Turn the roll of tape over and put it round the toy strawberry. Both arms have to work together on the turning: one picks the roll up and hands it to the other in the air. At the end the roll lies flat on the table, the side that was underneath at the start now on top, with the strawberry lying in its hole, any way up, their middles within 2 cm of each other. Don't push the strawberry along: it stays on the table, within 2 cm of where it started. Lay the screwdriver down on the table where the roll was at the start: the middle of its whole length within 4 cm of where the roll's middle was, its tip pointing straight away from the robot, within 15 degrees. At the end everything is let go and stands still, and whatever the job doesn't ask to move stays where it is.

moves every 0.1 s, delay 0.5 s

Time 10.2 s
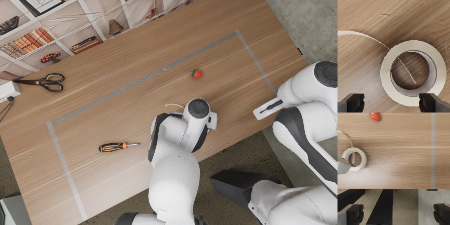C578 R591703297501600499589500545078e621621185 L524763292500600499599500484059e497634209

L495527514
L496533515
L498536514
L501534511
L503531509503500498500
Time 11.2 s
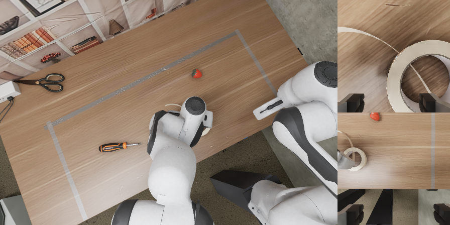C578 R591703297501600499589500545078e621621185 L521773295498600497599501483059e497641216

L502505505503500498500
L502504505503500498500
L502503504503500498500
L502503503
L501503502
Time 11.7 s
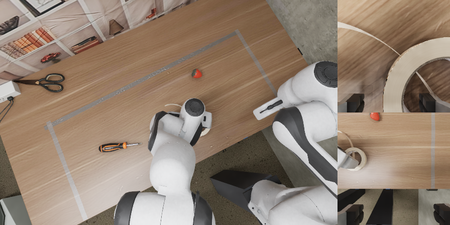C578 R591703297501600499589500545078e621621185 L521779295498600497599501484059e497644219

L500502501501500499460
L500501500500500500460
L499499500500500500460
L499499500500500500478
L500498500500500500480
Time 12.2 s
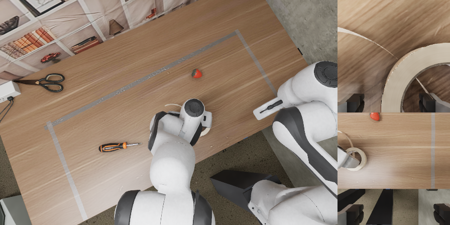C578 R591703297501600499589500545078e621621185 L522779296500600500599500484059e497645220

L500499500500500500480
L500499500500500500480
L500499500
L500499500
L499499500
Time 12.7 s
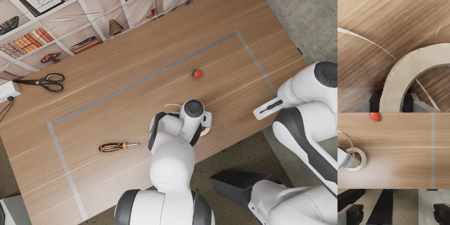C578 R591703297501600499589500545078e621621185 L522780296500600500599500484021e497645220

L499499500
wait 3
L500493500
L500488500
L499473499
L498459497500500498490
L494438493500499495490
L490423486499498492490
L483411479499497488490
L478406473499497485490
L476406469500496483490
L476410467501496481490
L479423468502495477490
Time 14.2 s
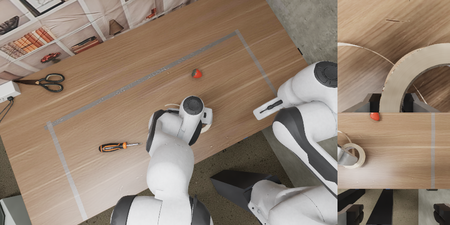C578 R591703297501600499589500545078e621621185 L521767300504600503599496486021e494639213

L483436469503495474490
R495499500499500503500 L488455473504493468490
R490498499497500505500 L491470476505492463490
R475496498493500513481 L493480480506490459490
R462493498489500520481 L494485483507490458490
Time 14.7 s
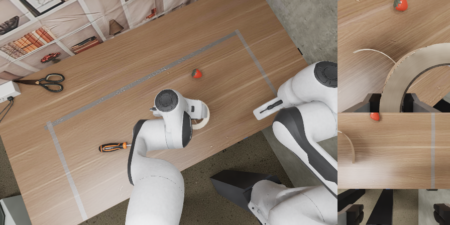C578 R591703297501600499589500545078e622621185 L512734297527596507596473494021e490625194

R446489498485499528494 L493484485508489457490
R436485499481498534510 L493482487509488456490
R430483500479497537500 L493481489510488455490
R427481501478496538500 L493481491510488455490
R426481502478495539500 L493483493510488458490
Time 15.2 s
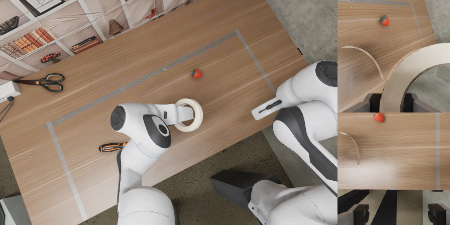C578 R585703296491600496589510544049e623621187 L506721291565573519574433504021e490619182

R426481503479495539500 L493485495509489461490
R426481504479495540500 L496488496508491470490
R426481504480496540500 L498490498507494477490
R426481505481496541500 L501491499505496486490
R426481506482497541500 L502492500505498491490
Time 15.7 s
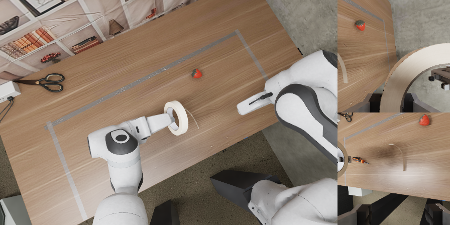C578 R560698293447581475574558534060e626619199 L502715287588529537529404506021e484620183

R433483507485497537500 L503492499504499494490
R439486509488498533500 L503492499504499495490
R454489510492498526500 L502493499504499496490
R467490510495498520500 L502493499504499496490
R481491510499498514500 L501495499503499497490
